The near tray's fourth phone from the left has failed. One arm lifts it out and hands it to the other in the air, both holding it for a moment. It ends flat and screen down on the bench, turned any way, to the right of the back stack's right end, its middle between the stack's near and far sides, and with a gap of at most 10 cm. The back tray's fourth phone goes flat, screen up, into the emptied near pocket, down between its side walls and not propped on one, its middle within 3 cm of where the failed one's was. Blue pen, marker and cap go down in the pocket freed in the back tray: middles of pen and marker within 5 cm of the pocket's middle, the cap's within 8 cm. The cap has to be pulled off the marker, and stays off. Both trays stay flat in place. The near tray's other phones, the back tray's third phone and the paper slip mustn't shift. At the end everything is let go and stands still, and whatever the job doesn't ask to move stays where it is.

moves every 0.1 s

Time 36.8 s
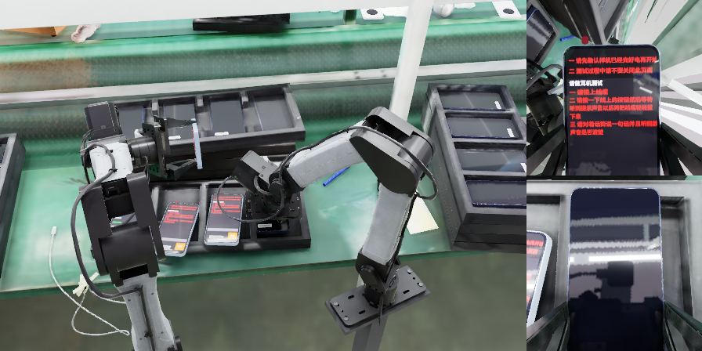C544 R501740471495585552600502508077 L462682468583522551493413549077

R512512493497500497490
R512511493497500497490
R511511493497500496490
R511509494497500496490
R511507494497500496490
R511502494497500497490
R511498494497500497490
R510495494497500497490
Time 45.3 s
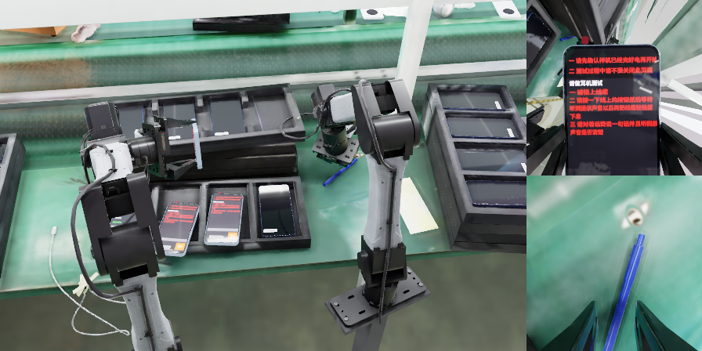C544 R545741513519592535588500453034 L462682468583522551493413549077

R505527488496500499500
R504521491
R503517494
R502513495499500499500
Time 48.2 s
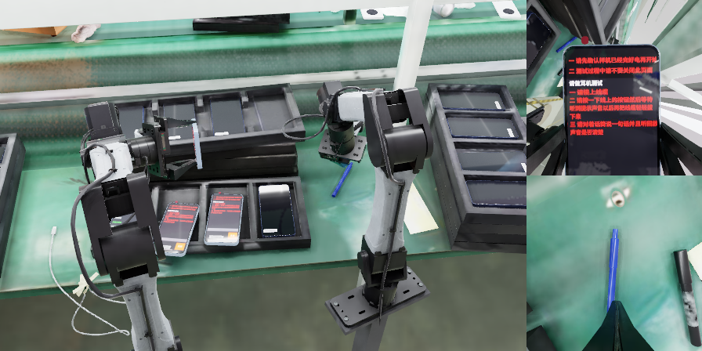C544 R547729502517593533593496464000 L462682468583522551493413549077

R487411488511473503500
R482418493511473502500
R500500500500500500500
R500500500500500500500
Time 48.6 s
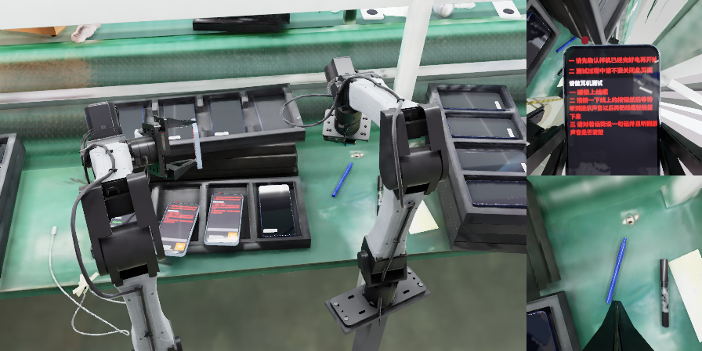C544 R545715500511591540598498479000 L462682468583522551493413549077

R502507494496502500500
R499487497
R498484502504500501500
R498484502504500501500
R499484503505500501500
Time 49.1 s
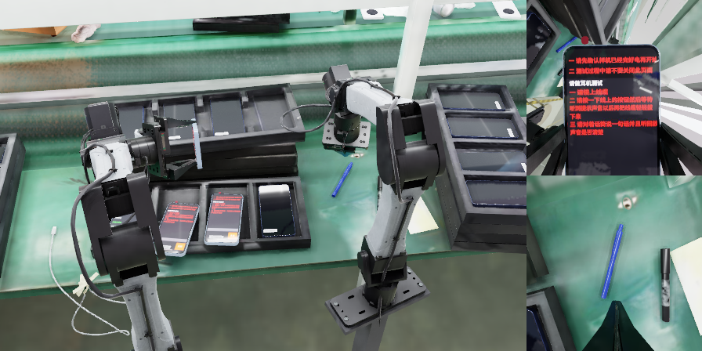C544 R546718498512593535598496479000 L462682468583522551493413549077

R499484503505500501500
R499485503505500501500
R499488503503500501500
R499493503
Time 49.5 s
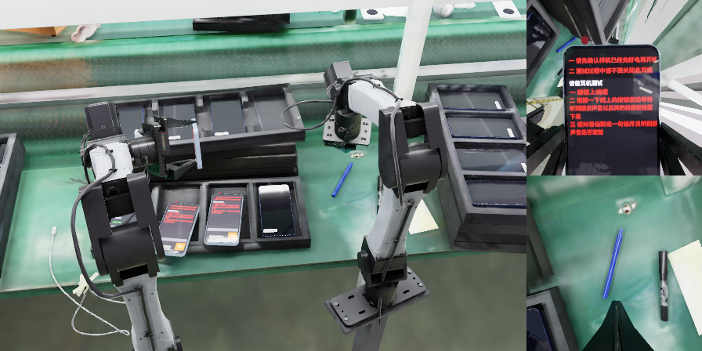C544 R546715498511592538598497478000 L462682468583522551493413549077

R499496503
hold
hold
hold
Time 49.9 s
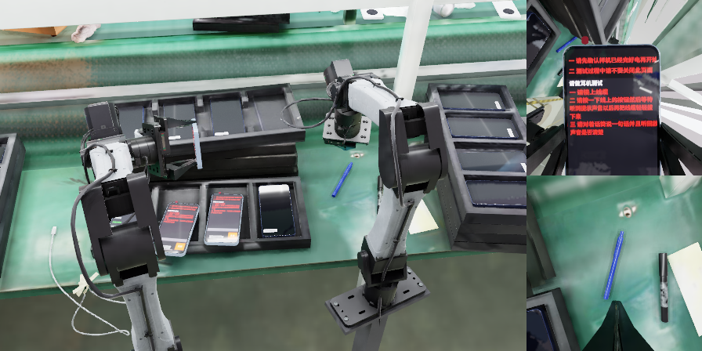C544 R546714499511592539598497478000 L462682468583522551493413549077

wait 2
R500506502501502500540
R500512503501504500540
R500526508503509501523
R501541508502513500500
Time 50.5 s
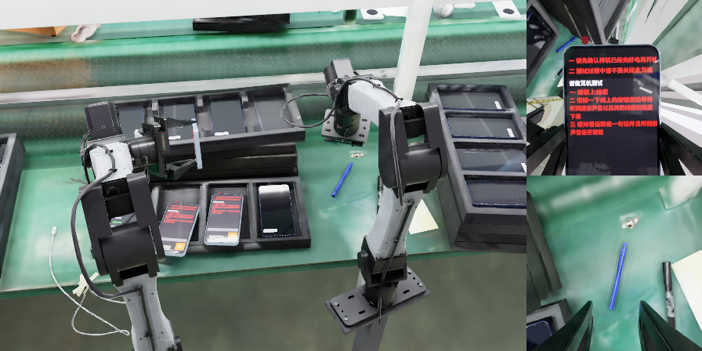C544 R545715503511589545597501474040 L462682468583522551493413549077

R502555505500516500500
R502560503499518499500
R503550500498516499500
R504540497498513499500
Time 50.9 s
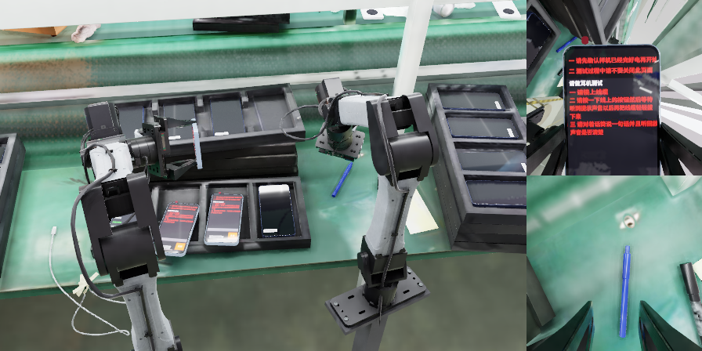C544 R545728507516588546592504460040 L462682468583522551493413549077

R504527494498509499500
R503520492497505498500
R502517492497503498500
R501517492497501498500
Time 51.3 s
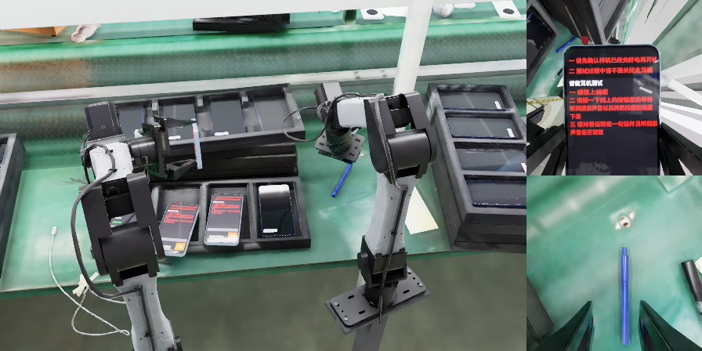C544 R545729507518587546589505455040 L462682468583522551493413549077

R501517492496501498500
R501517491496500498500
R501514493497500498500
R501508496
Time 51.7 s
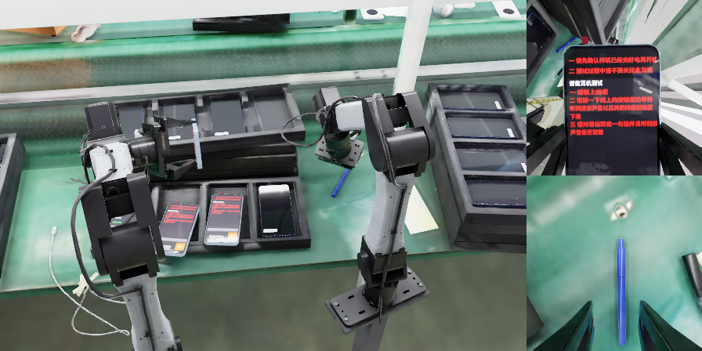C544 R546733505520588543589502455040 L462682468583522551493413549077

R500503499
hold
hold
hold
R501505499499500500500
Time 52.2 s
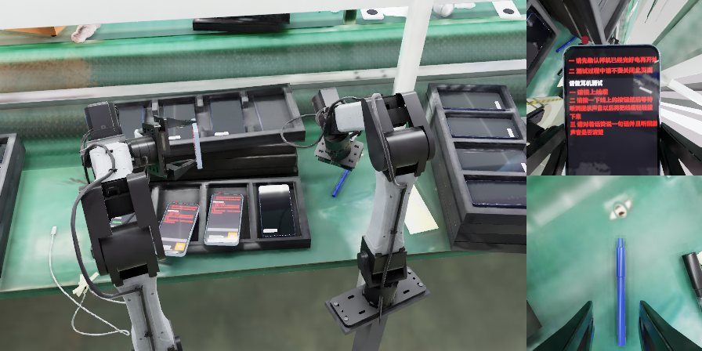C544 R546734505520588543589502455040 L462682468583522551493413549077

R501509498
R502517496497500499495
R504523494496501499494
R504525494495501499500
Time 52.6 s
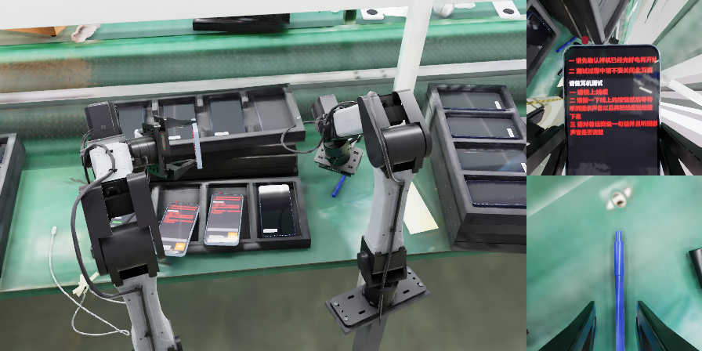C544 R546740504521589541589500455035 L462682468583522551493413549077

R505525494496501499500
R504520497
R504516497
R503511500
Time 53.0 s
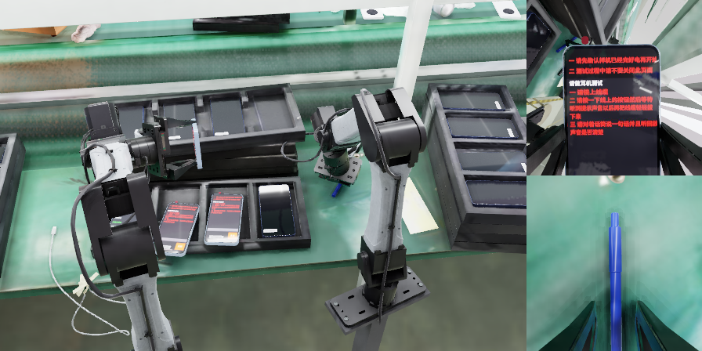C544 R546747503521590539589498455034 L462682468583522551493413549077

R503508502
R502504504
R502502504
R502502503
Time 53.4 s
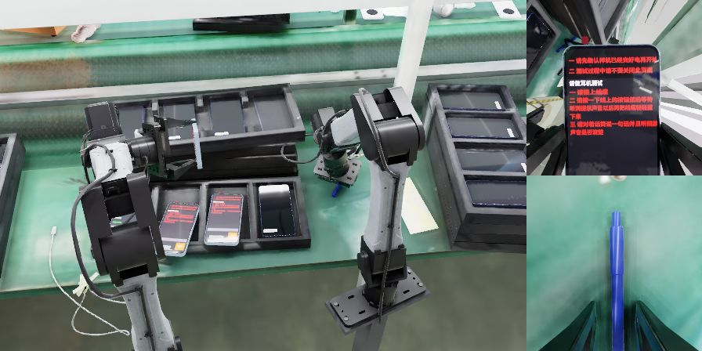C544 R546748504522590539589498455034 L462682468583522551493413549077

R502502503
R502502503
R502502503
R501502502
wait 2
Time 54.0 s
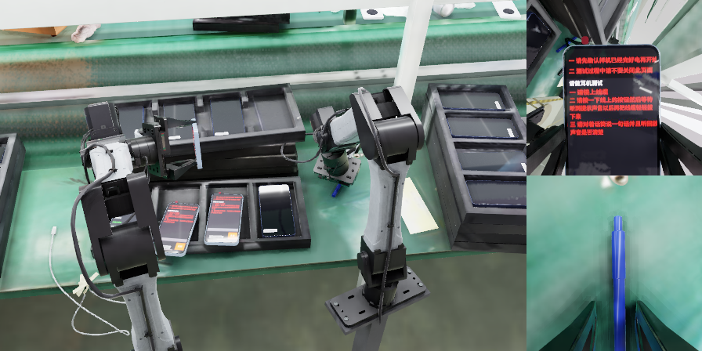C544 R546748504522589539589498454034 L462682468583522551493413549077

hold
R500502500500500501466
R500502499500500501466
R501502498499500500489
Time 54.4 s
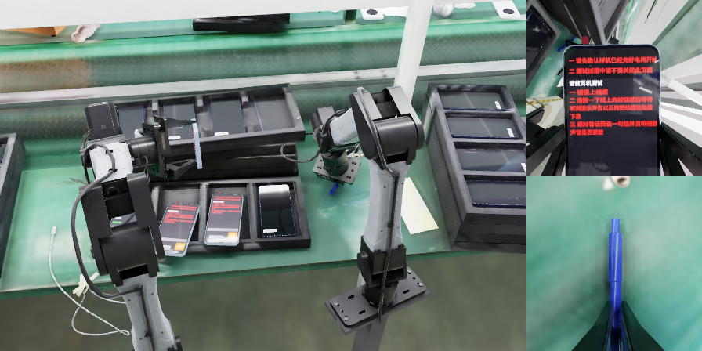C544 R546748505522589540589499454008 L462682468583522551493413549077

R501501497499500500493
R501502497499500500493
R501501497499500501493
R501501497
R501501497
R501497497
R501492497
R500477497499499500493
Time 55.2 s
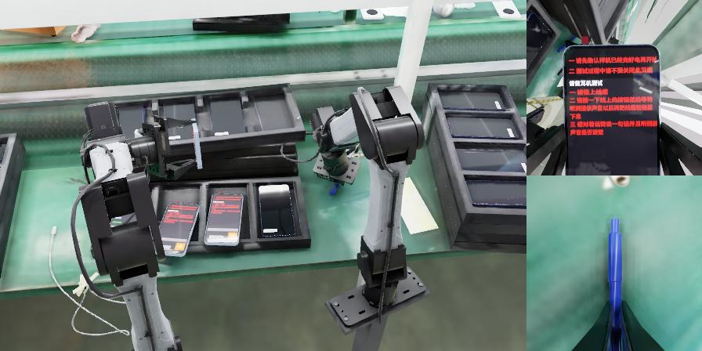C544 R546748505522589540589498454008 L462682468583522551493413549077

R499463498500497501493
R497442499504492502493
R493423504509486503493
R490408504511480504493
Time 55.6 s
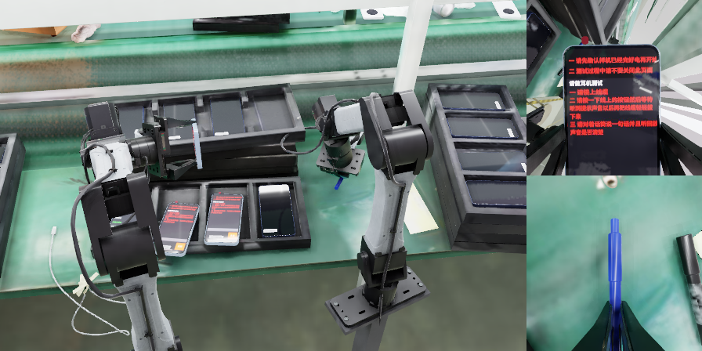C544 R547738499522592534591493459008 L462682468583522551493413549077

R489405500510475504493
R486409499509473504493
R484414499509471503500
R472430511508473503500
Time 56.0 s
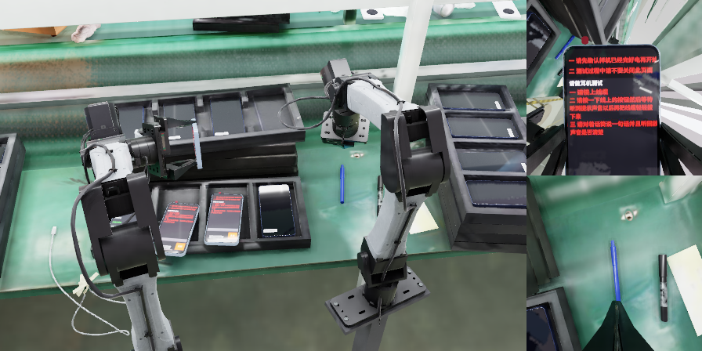C544 R544712498512590541598497480000 L462682468583522551493413549077

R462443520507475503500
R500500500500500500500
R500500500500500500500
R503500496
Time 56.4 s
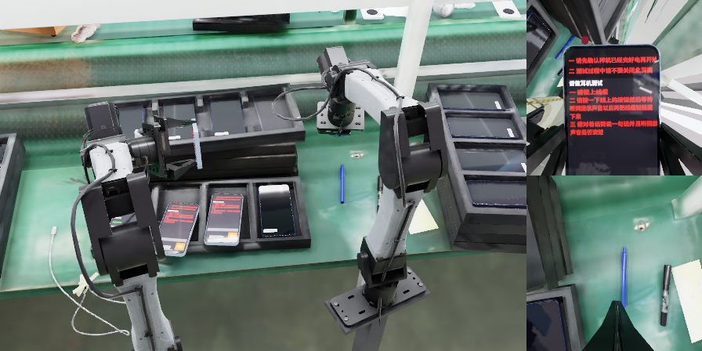C544 R540706501507590543600497491000 L462682468583522551493413549077

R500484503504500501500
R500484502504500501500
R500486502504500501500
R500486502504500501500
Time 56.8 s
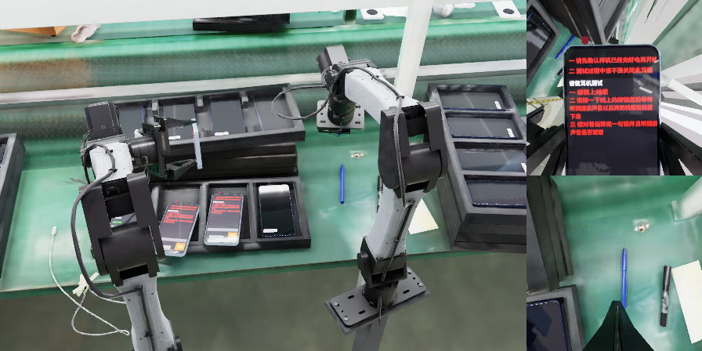C544 R540706501507590543600497491000 L462682468583522551493413549077

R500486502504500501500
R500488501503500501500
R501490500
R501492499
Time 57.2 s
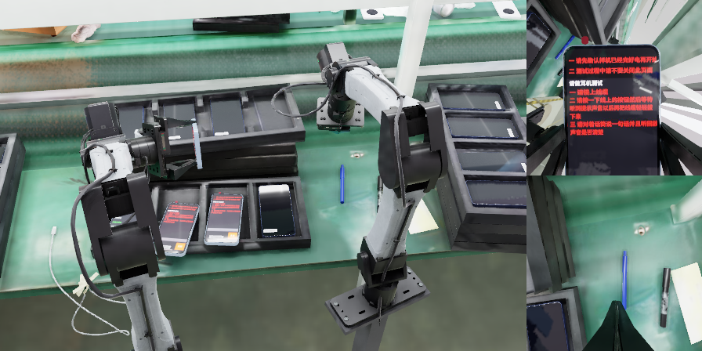C544 R540704502506589545600498491000 L462682468583522551493413549077

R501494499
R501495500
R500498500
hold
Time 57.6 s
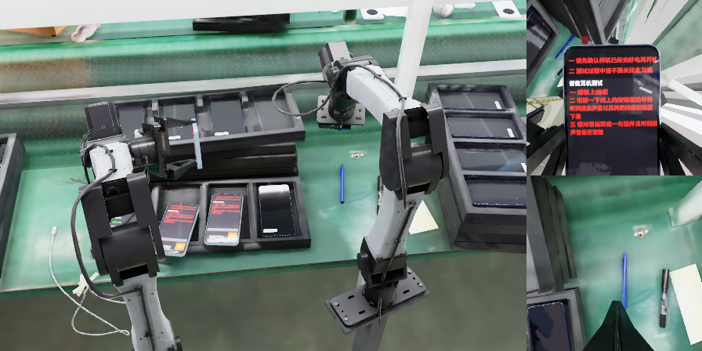C544 R540702502506589546600498491000 L462682468583522551493413549077

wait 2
R501507499501500500536
R503513498501500500536
R506530496502501500521
R510547492501501500500
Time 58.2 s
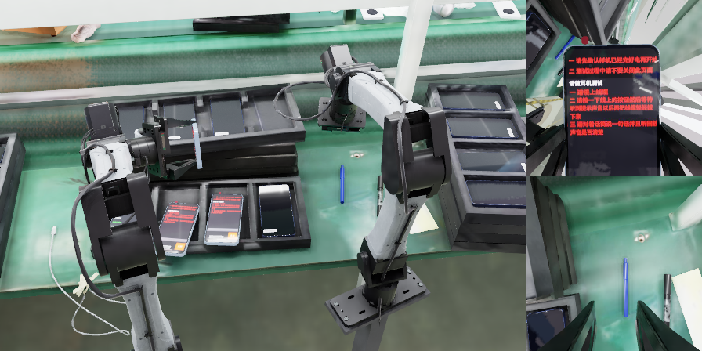C544 R541705503505586551599500489036 L462682468583522551493413549077

R512559488500501500500
R512562486499501500500
R509558487499501500500
R506555487
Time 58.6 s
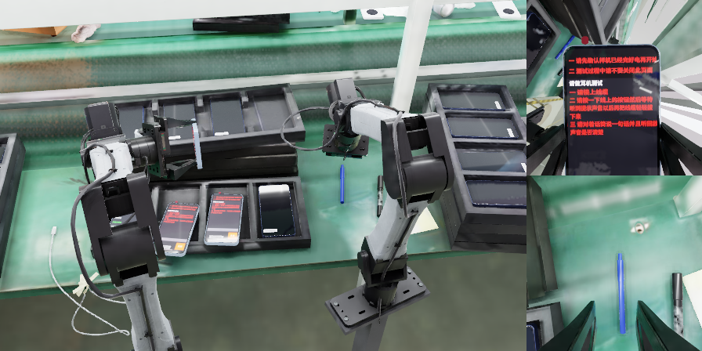C544 R545722502506584555599501487036 L462682468583522551493413549077

R504548489
R502546490496499499500
R501541491495499499500
R501537489494499499500
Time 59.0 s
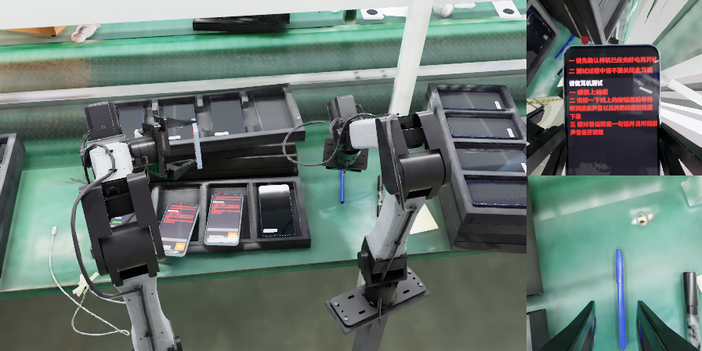C544 R545731501506583556599502486036 L462682468583522551493413549077

R500527490495499499500
R500521491495499499500
R500518491495499499500
R500518492495499499500
R500518492495499499500
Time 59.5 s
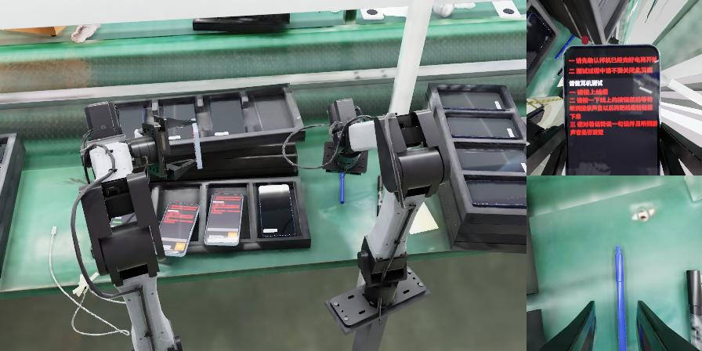C544 R545733501506583555599502486036 L462682468583522551493413549077

R500517492495499499500
R500514492496499500500
R499508495
R499504498
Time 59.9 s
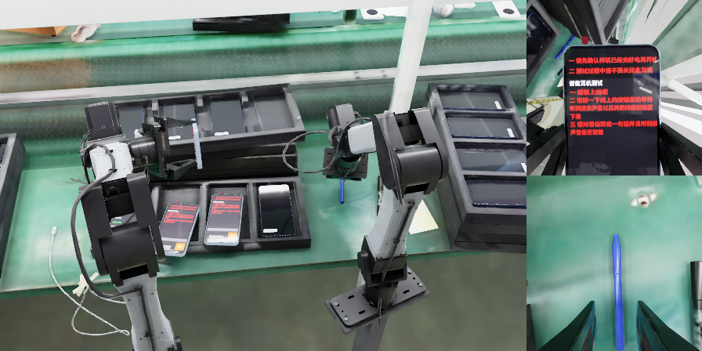C544 R546736499507585552599500486036 L462682468583522551493413549077

R499502500
hold
hold
hold
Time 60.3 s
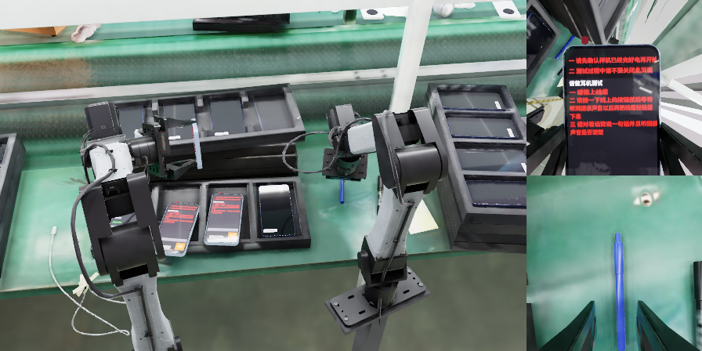C544 R545737499506585552599501487036 L462682468583522551493413549077

hold
hold
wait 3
R500504498
R501508496499499499500
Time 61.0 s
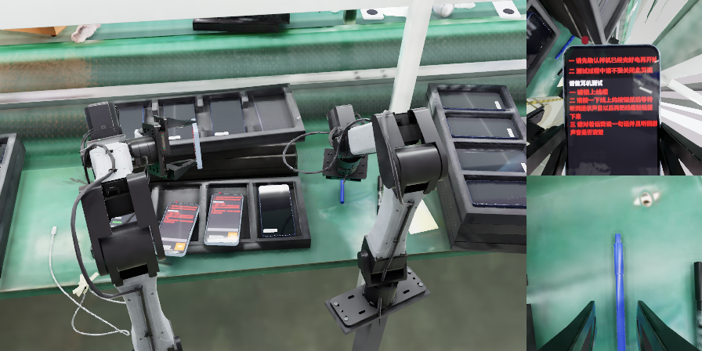C544 R545737499506585553599501487036 L462682468583522551493413549077

R502517493497499499495
R503522492496499499495
R502523492496499499500
R501520494497499499500
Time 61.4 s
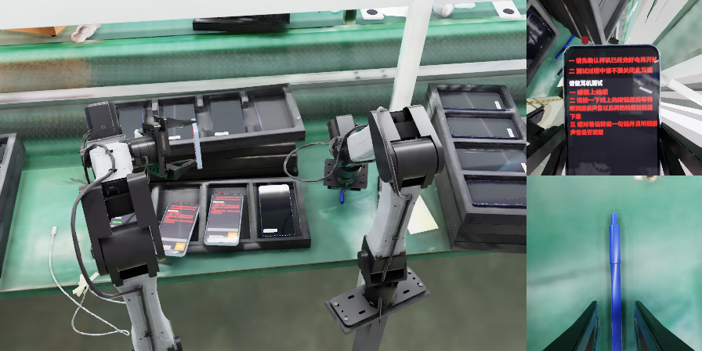C544 R546744497506587549599500488032 L462682468583522551493413549077

R500514498
R500510500
R499506501501500500500
R499503502
